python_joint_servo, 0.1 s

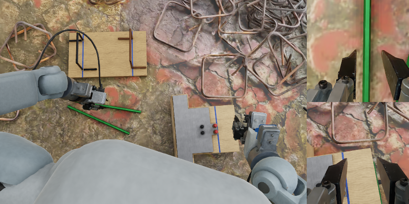R joints -67 14 -20 136 77 -16 45, 309 -209 266, 56 15 -82, 26 -96 0, 33. L joints 52 -22 36 -94 -11 8 29, 240 263 60, 7 -41 -91, -99 -14 -1, 28. Camera 108 20 1174, 18 6 -98, 31 -95 0
right.servo_j([-1.163, 0.238, -0.341, 2.370, 1.338, -0.281, 0.781])
right.gripper.move(0.033)
left.servo_j([0.899, -0.389, 0.623, -1.633, -0.184, 0.143, 0.510])
left.gripper.move(0.028)

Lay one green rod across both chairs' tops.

right.gripper.move(0.035)
left.servo_j([0.902, -0.465, 0.640, -1.512, -0.156, 0.101, 0.497])
